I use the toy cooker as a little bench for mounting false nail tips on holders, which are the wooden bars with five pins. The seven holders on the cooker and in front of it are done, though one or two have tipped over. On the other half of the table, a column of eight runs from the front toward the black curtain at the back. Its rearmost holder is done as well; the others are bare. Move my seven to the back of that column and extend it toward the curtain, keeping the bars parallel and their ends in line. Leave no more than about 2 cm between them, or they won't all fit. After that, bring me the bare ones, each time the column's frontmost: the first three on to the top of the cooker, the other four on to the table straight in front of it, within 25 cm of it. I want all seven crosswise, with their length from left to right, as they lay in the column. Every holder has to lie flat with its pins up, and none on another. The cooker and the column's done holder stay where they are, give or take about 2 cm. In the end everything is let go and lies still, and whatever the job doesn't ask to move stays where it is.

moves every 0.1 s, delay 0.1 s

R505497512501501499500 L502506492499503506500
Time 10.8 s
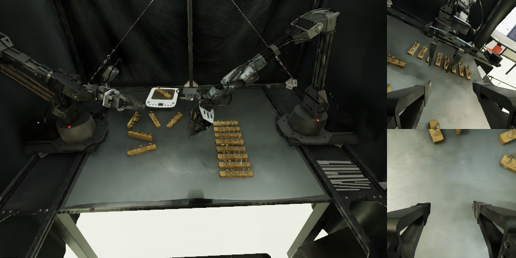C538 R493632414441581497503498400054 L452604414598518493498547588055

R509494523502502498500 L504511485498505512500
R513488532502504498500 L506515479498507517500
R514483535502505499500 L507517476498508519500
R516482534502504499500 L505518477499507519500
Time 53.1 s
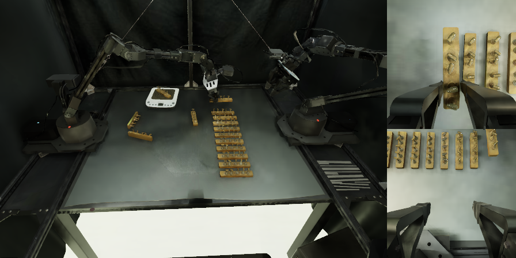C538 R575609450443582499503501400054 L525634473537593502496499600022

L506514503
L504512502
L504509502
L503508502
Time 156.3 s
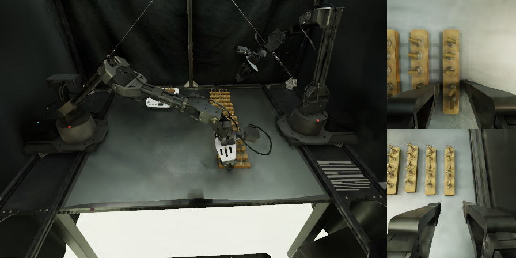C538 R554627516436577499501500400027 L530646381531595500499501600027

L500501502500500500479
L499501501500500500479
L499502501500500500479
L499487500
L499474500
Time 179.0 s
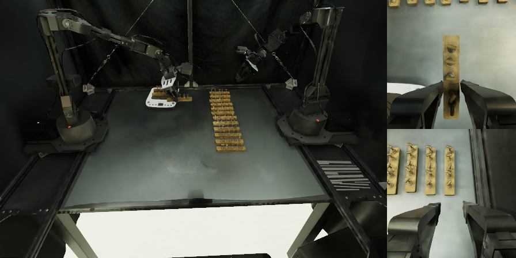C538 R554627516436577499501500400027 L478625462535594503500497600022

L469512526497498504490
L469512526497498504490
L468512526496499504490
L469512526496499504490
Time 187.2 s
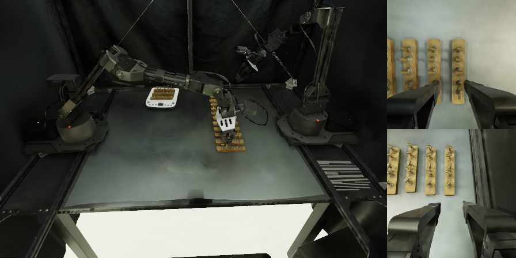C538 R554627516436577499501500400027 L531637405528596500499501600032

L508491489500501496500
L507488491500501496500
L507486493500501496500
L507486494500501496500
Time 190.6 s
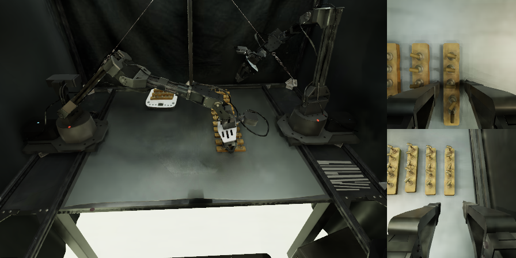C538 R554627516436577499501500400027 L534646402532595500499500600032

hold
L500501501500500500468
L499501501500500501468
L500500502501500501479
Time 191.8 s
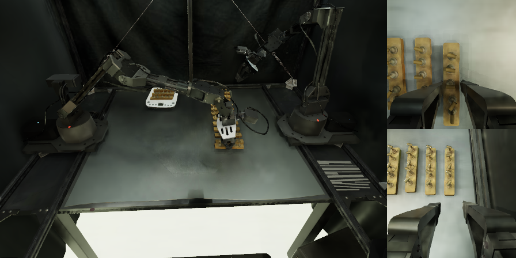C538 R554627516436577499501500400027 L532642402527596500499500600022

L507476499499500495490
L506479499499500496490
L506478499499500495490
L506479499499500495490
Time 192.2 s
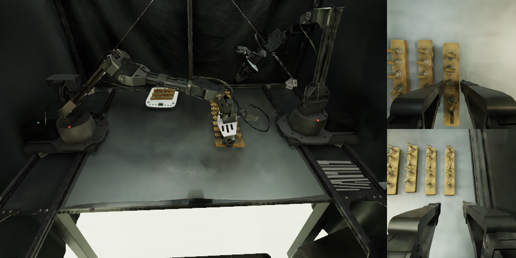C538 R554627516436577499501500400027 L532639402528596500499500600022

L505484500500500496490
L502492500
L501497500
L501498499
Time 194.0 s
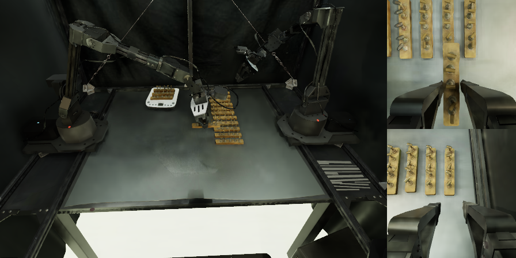C538 R554627516436577499501500400027 L508632422534594501500499600022

L463511528499499503490
L463512528499499503490
L462513527500499503490
L462513526500499504490
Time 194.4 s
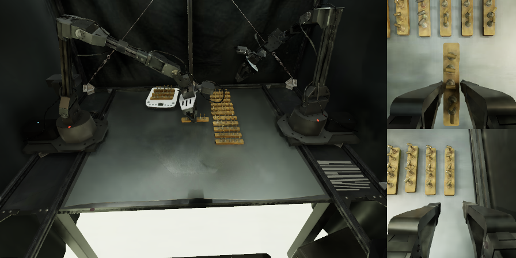C538 R554627516436577499501500400027 L497631431534594501500499600022

L462513527499499504490
L461514526499499504490
L461514526499498503490
L462514525499499503490
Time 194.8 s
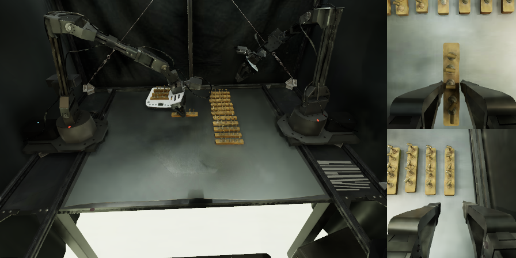C538 R554627516436577499501500400027 L486631441534594501500499600022

L462514525498499504490
L461514525498499504490
L460515525498498504490
L461515524498498504490
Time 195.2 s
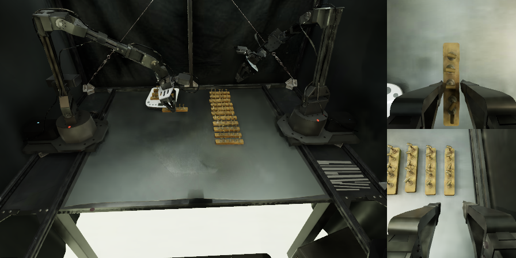C538 R554627516436577499501500400027 L475631450535594502500498600022

L461516524498498505490
L461515522498498505490
L471515513497498504490
L475518510497499504490
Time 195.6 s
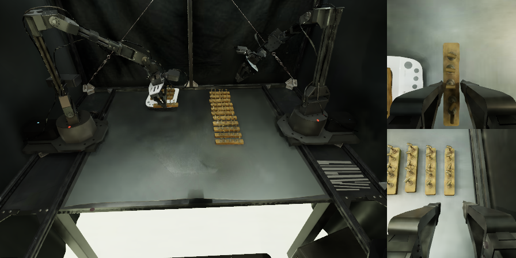C538 R554627516436577499501500400027 L464631459535594503499497600022

L476521508496500504490
L476522509496499504490
L481519506497498504490
L487522500497498504490
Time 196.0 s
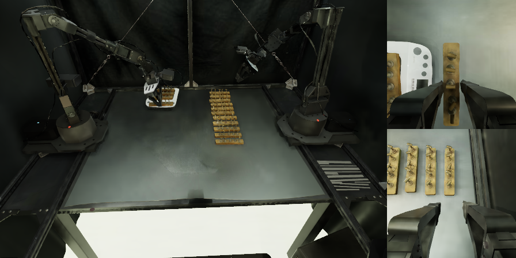C538 R554627516436577499501500400027 L459633463535594503500497600022

L489525497497499504490
L490526496497500504490
L489527497496499505490
L489526496496499505490
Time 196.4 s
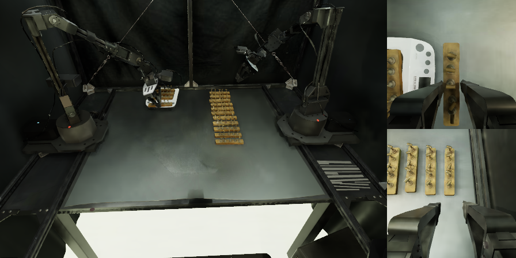C538 R554627516436577499501500400027 L458635464536593504499496600022

L490526496496499505490
L490527494496499505490
L489527495495499505490
L490524494496499505490
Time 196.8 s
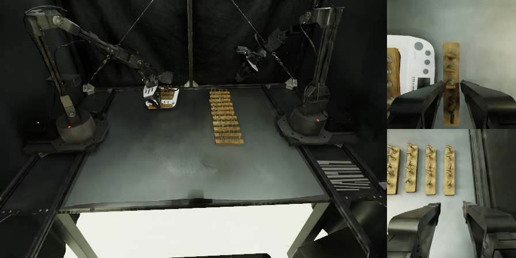C538 R554627516436577499501500400027 L458637465536593504499496600022

L489521495496499506490
L490520494496499506490
L490519493496499505490
L491518493496499505490
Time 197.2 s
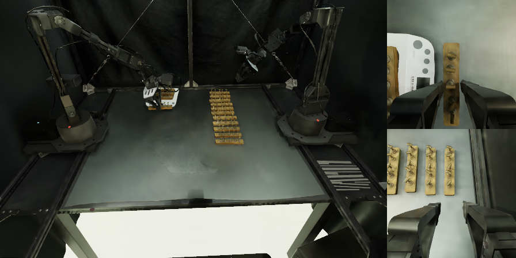C538 R554627516436577499501500400027 L457638465535593504499496600022

L491518493496499505490
L492514494496500504490
L495508496498500502490
L497505498
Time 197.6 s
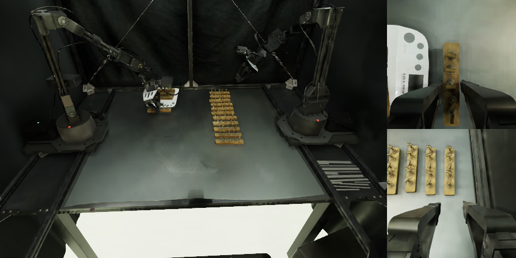C538 R554627516436577499501500400027 L456642463532595501499499600022

L498502500
hold
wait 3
L501503501
L501505501
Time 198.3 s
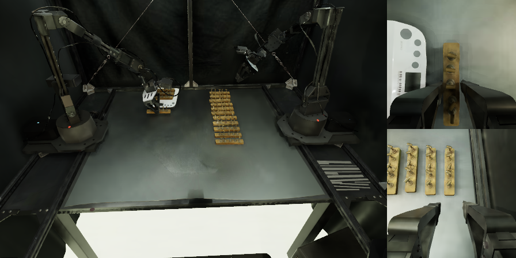C538 R554627516436577499501500400027 L455643463532595501499499600022

L501508501
L500511501
L500508501
L500504500
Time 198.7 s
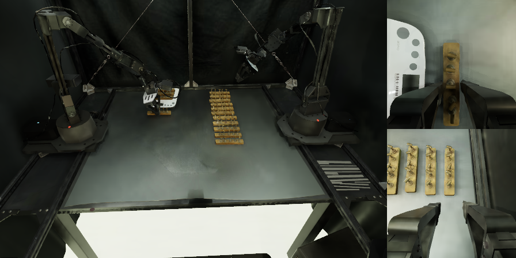C538 R554627516436577499501500400027 L455646464532595501499499600022

L500501500499500500514
L500500499499500500506
L500486500
L500472500
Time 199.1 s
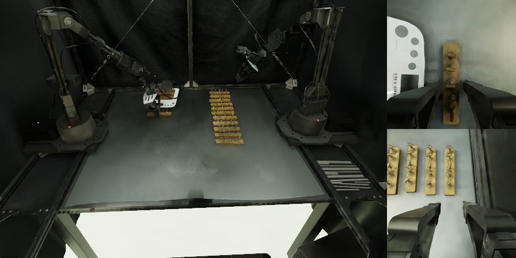C538 R554627516436577499501500400027 L455646463531595500499500600029

L509463497
L518461494
L529472486
L535482479502502498500
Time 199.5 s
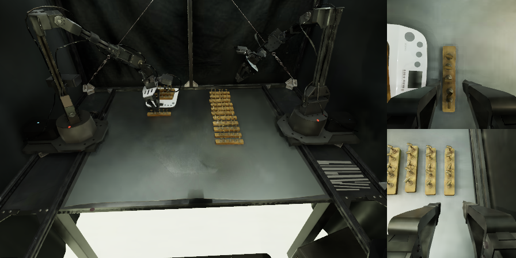C538 R554627516436577499501500400027 L456637462530595500497501600028

L538489477502502498500
L539493477
L539494478501502499505
L539494477501502499505
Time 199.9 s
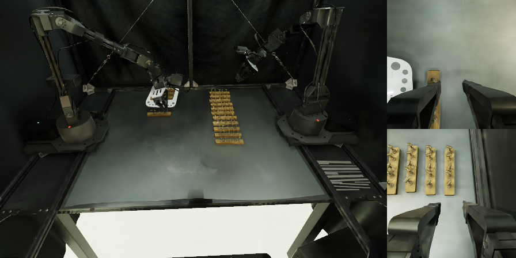C538 R554627516436577499501500400027 L468635454530595500498500600028

L538494477
L538494477
L539494476
L539493475
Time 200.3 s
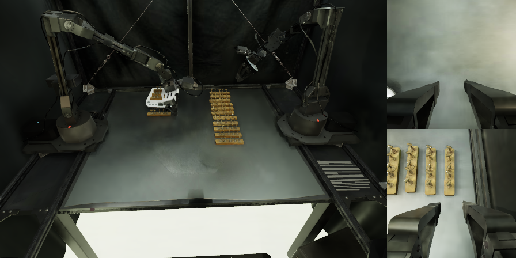C538 R554627516436577499501500400027 L479635447530595500498501600032

L539493475
L539493475
L539492475
L539491475
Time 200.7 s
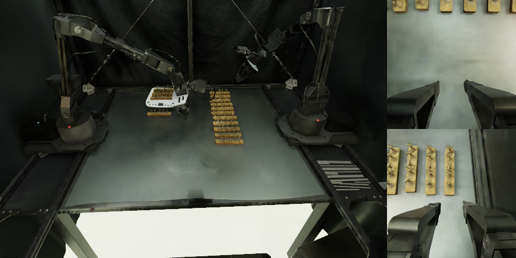C538 R554627516436577499501500400027 L491635440529596500498500600032

L539491475
L539490474500501497500
L539490474500501497500
L538489473
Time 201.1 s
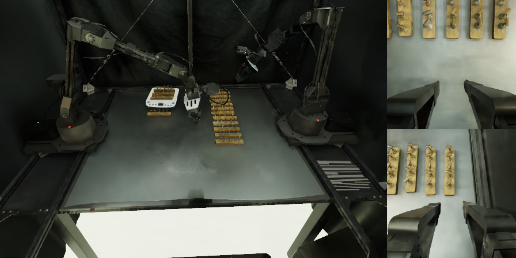C538 R554627516436577499501500400027 L501635433529596500498500600032

L538489473
L538489473
L538489473
L538488474
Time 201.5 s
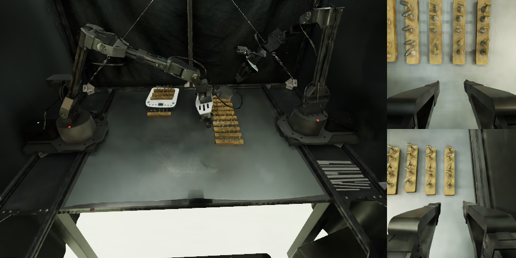C538 R554627516436577499501500400027 L515634425529596500498501600032

L527488481
L524488481
L524487483500500497500
L524488483500501497500
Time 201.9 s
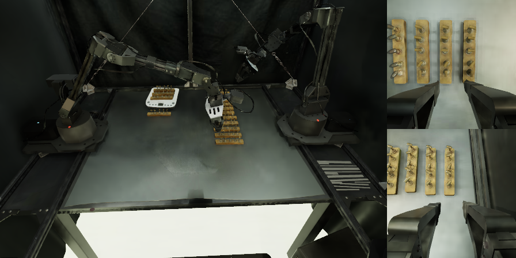C538 R554627516436577499501500400027 L523635420529596500498501600032

L521488483500501497500
L519489485500501497500
L516489487500500497500
L514488488500500496500
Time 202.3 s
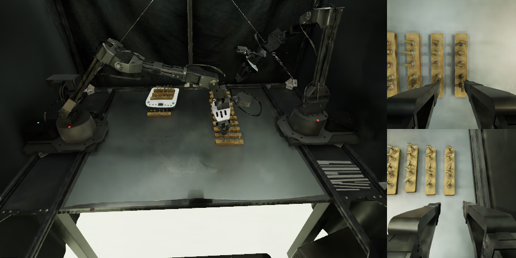C538 R554627516436577499501500400027 L528635417528596500498501600032

L511486490500501496500
L510487491500501496500
L511489491500501496500
L511491490500501497500
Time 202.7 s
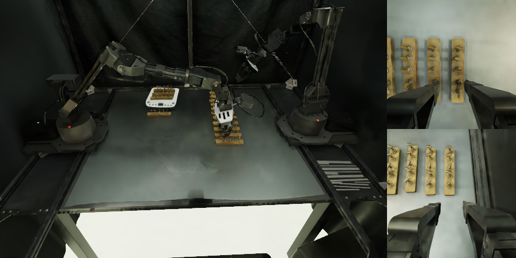C538 R554627516436577499501500400027 L531636415529596500498501600032

L511490490500501497500
L508488491500500497500
L507486492500500496500
L506485493500501496500
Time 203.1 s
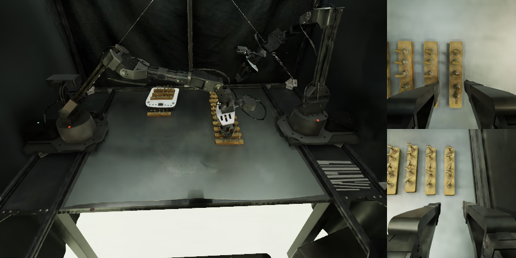C538 R554627516436577499501500400027 L532638414528596500498501600032

L506485494500501496500
L506486494500501497500
L505486494500501497500
L505487494500501497500
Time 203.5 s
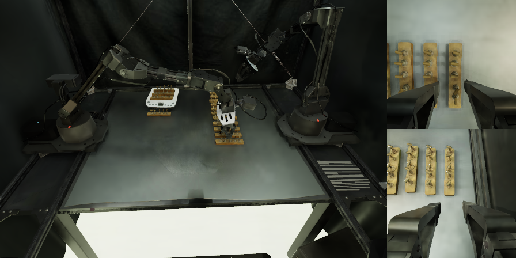C538 R554627516436577499501500400027 L533637414529596500498501600032

L503490497
L503490499
L502492501
L502492501
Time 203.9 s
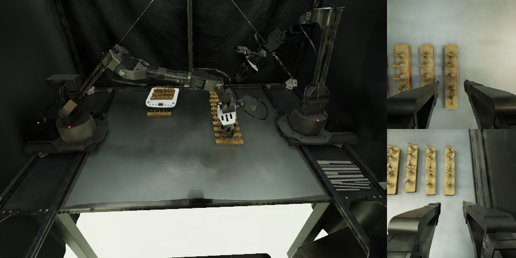C538 R554627516436577499501500400027 L533636412530595499499501600032

L501495501
L501497501
hold
hold
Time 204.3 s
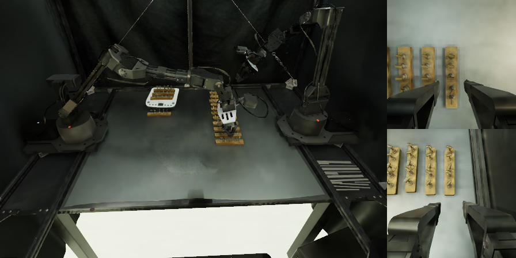C538 R554627516436577499501500400027 L533635412531595499499501600032

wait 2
L500514500
L500529500500499500500
L498537500
L495542500
L493538500501500504500
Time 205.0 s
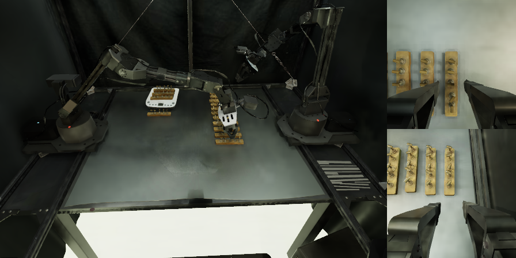C538 R554627516436577499501500400027 L536638412535594499498501600032

L493530500501500504500
L492525500501500504500
L492522500501500504500
L492520499500500504500
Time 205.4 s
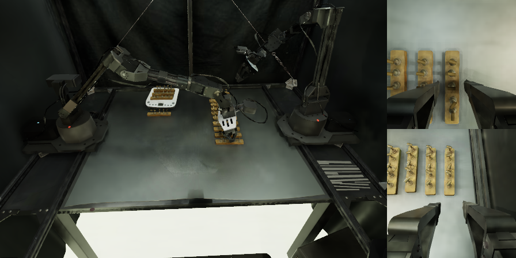C538 R554627516436577499501500400027 L536642413535594500498501600032

L492519499500500504500
L492518499500500504500
L493518499500500504500
L494515499500500504500
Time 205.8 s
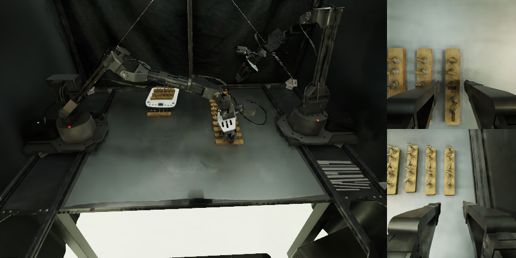C538 R554627516436577499501500400027 L535644413534594500498500600032

L496509499
L498504499
hold
L500501499500500500468
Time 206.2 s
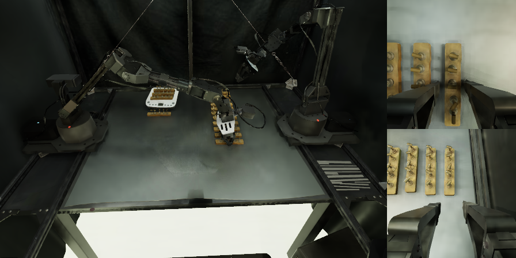C538 R554627516436577499501500400027 L534647413532595500498500600032

L500501499500500500468
L500501501501500500479
L500501501501500500479
L500500501500500500479
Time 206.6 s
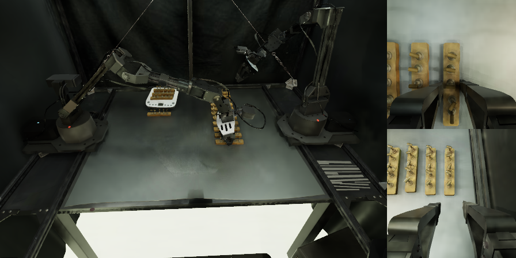C538 R554627516436577499501500400027 L534647412532595500498500600022

L500486501
L500472501
L501462501
L505454501500500497490
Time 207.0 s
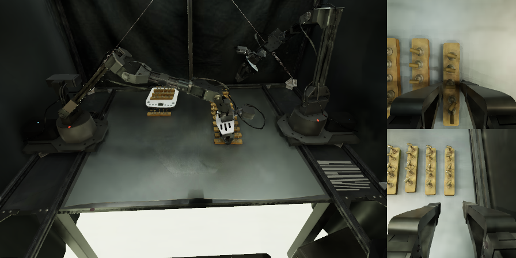C538 R554627516436577499501500400027 L532646412528596501498500600022

L507459501500500496490
L507469501500500495490
L506478501500500495490
L506480500499500495490
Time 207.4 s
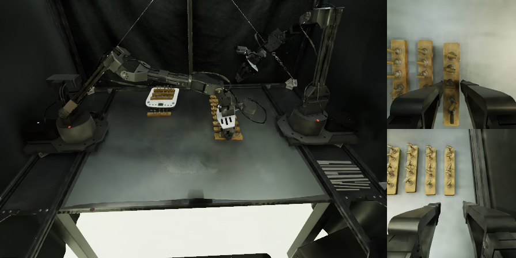C538 R554627516436577499501500400027 L532640412528596501498500600022

L505481500500501496490
L504482501500500496490
L503486501
L502491500
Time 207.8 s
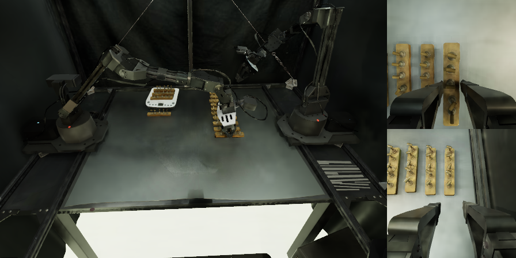C538 R554627516436577499501500400027 L533636412530595501498500600022

L500498500
hold
hold
L489501506
L478500512
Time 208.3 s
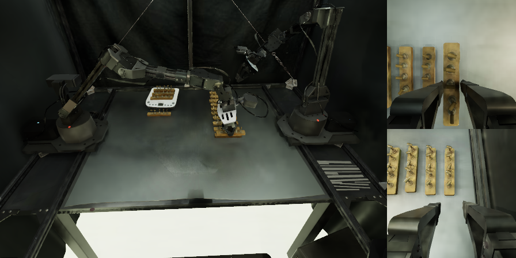C538 R554627516436577499501500400027 L533635412532595501498500600022

L471499518
L468500522
L466502526
L465504525
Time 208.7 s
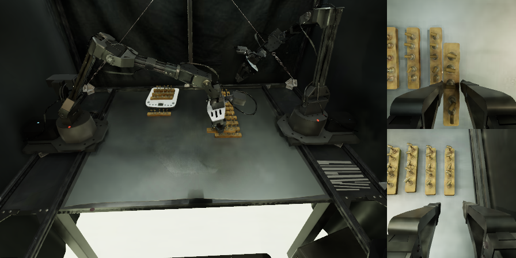C538 R554627516436577499501500400027 L523634417532595501499500600022

L465505523
L465505523
L465505522
L464506523
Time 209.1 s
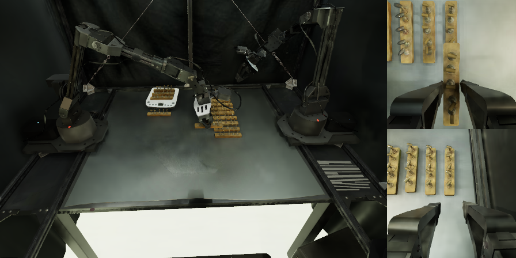C538 R554627516436577499501500400027 L511633423533594501499500600022

L464506523
L464506523
L464507523
L463508522
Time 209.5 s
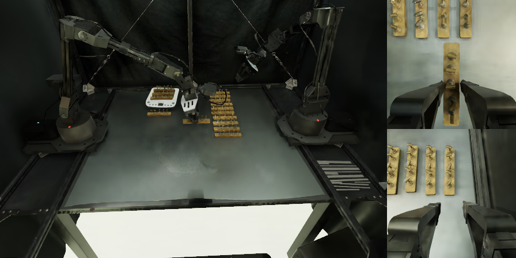C538 R554627516436577499501500400027 L499633430533594501499500600022

L463509522
L463509521
L463509522499499503490
L463509522499499503490
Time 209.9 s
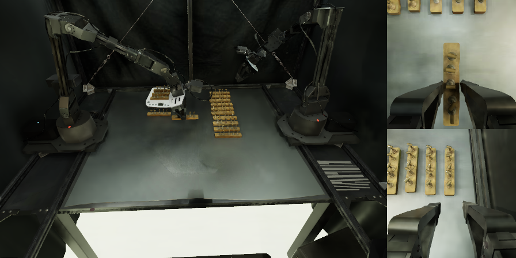C538 R554627516436577499501500400027 L486632437534594501499499600022

L462510521499499503490
L462510521
L462510520499499503490
L462511520499498503490
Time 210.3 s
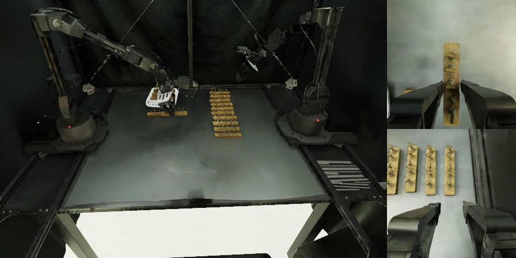C538 R554627516436577499501500400027 L474632444534594501500499600022

L462511520499498503490
L463512519499499503490
L473511513498498503490
L477517510498498503490
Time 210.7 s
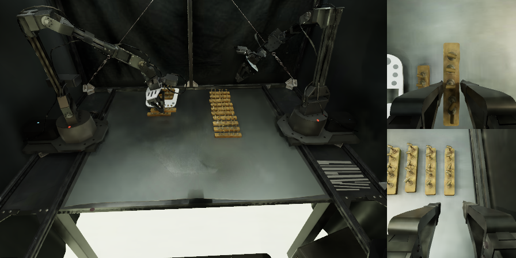C538 R554627516436577499501500400027 L462632450534594502500498600022

L480521508498499503490
L480523509498499503490
L486523506498498503490
L490523502497498503490
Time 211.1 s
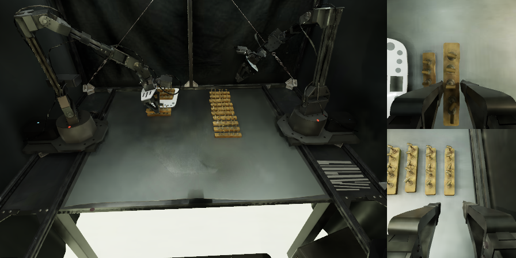C538 R554627516436577499501500400027 L457635453534594502500497600022

L493523500497499504490
L493523499497499504490
L493521499498499504490
L493521499497498504490
